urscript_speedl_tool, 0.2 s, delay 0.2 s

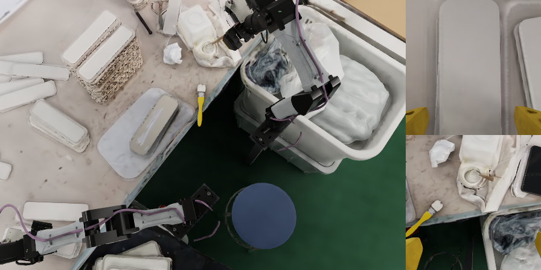R 118 940 609, -33 88 34, 69 -2 72, 94. L -573 1201 -42, -44 89 9, 19 0 98, 72. Camera 1260, 0 96 27, 100 0 0

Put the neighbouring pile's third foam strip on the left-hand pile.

speedl(in_tool([0.000, 0.000, 0.000, 0.00, 0.00, 0.00]), a=5) # right
rq_move(0) # right
speedl(in_tool([-0.011, 0.174, 0.007, 0.17, -0.14, -0.11]), a=5) # left
rq_move(36) # left
